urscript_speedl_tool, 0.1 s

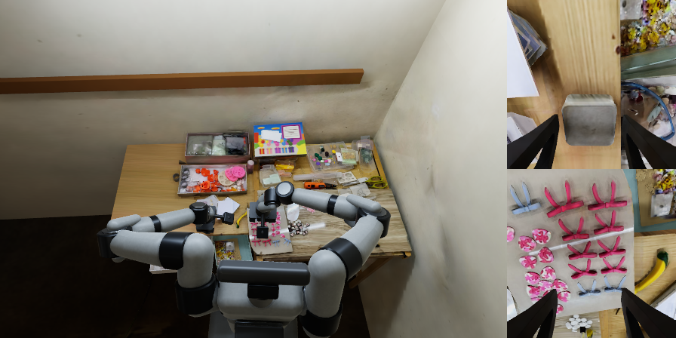R 50 1124 492, 0 100 0, -100 0 4, 53. L -171 1193 494, -1 100 -1, -6 -1 -100, 53. Camera 1202, 1 84 55, 100 -1 0

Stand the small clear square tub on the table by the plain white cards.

speedl(in_tool([0.000, 0.000, 0.000, 0.00, 0.00, 0.00]), a=5) # right
rq_move(102) # right
speedl(in_tool([0.003, -0.006, -0.082, 0.00, 0.00, 0.00]), a=5) # left
rq_move(101) # left
